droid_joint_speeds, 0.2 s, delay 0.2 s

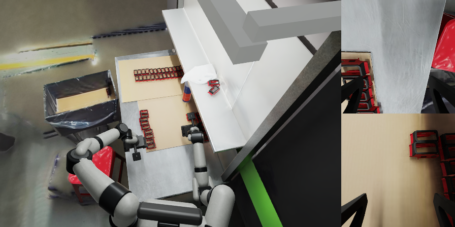R joints -3 -4 -12 -108 -18 71 -20, 576 -85 92, 62 21 -75, 31 -95 0, 82. L joints -71 51 -88 -85 -35 -35 -46, 402 224 96, 1 0 -100, -31 95 0, 81. Camera -87 8 1256, 55 2 -84, 8 -100 3

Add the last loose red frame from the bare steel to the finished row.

[0.00, 0.00, 0.00, 0.00, 0.00, 0.00, 0.00, 0.09, -0.01, 0.05, -0.02, -0.03, -0.03, -0.01, 0.03, 0.09]
